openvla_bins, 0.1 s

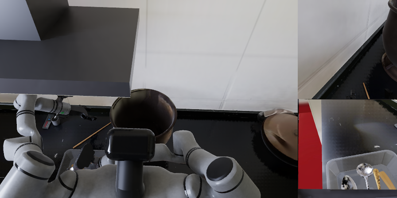R -297 334 902, -64 43 63, 23 -68 69, 6. L -300 76 1053, 57 22 79, 58 58 -57, 66. Camera 930, 3 -71 -70

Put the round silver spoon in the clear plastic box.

128 131 130 127 128 128 0 128 128 128 128 128 128 255
